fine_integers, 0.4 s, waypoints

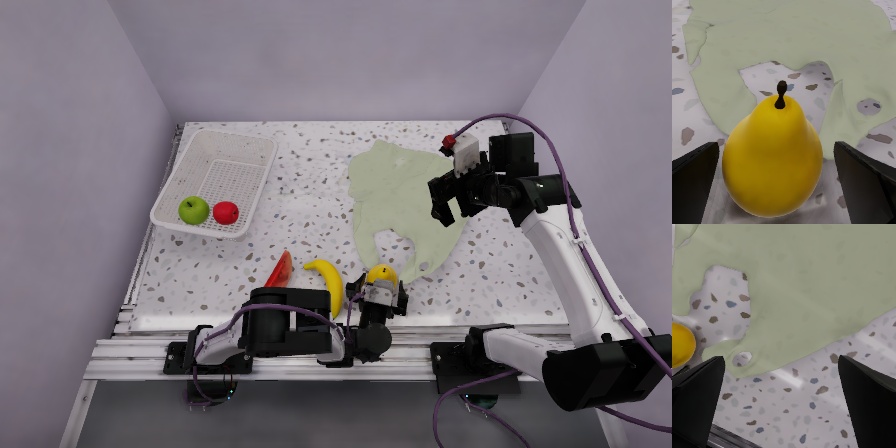R 294 -238 227, 59 31 -75, 53 -84 7, 87. L 177 -98 52, 97 -24 -3, -24 -97 11, 87. Camera -119 13 850, 50 0 -87, 0 -100 0
29361,-23830,22724,-26930,-8171,-10546,8719,17709,-9769,5177,20854,-1351,20027,8699

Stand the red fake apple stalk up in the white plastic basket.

29372,-23837,22744,-26929,-8157,-10546,8719,16069,-5718,14508,22433,-4738,16260,8720
